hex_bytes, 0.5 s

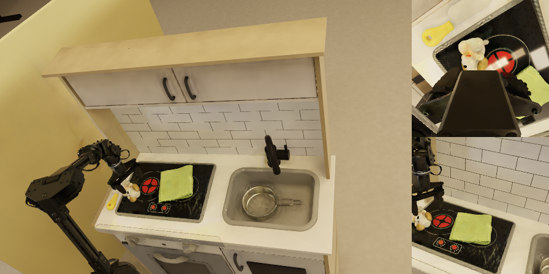R -463 784 621, 0 100 -1, 70 0 71, 55. Camera 916, -21 71 67, 96 29 0

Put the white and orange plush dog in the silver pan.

8547D88358037F3797000
